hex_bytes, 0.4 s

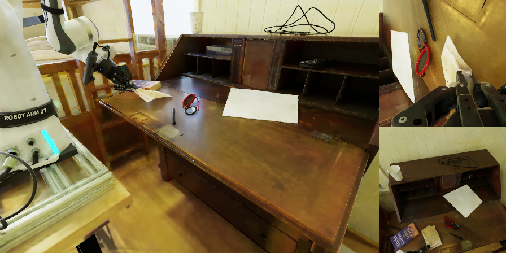R -243 234 768, 78 54 -30, -51 84 20, 10. Camera 299, -1 49 87, 100 3 0

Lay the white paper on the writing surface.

832911874800800800FFD
